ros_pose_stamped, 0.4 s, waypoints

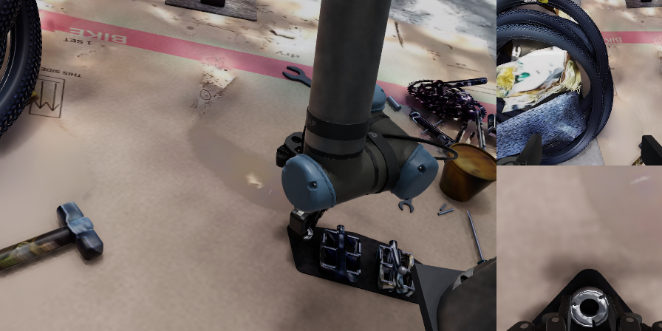R 387 -293 26, 1 0 -100, 79 -61 0, 36. L 368 441 749, 48 -1 -88, -1 -100 0, 87. Camera -237 -61 708, 75 -11 -66, 3 -98 20
right_pose: {position: {x: 0.3867, y: -0.2933, z: 0.0255}, orientation: {x: -0.898, y: -0.440, z: -0.004, w: 0.001}}
right_gripper: {position: 0.0363}
left_pose: {position: {x: 0.3680, y: 0.4406, z: 0.7486}, orientation: {x: 0.969, y: -0.006, z: 0.245, w: 0.002}}
left_gripper: {position: 0.0873}

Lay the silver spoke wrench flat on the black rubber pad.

right_pose: {position: {x: 0.3850, y: -0.2944, z: 0.0243}, orientation: {x: -0.897, y: -0.442, z: 0.000, w: 0.002}}
right_gripper: {position: 0.0589}
left_gripper: {position: 0.0874}
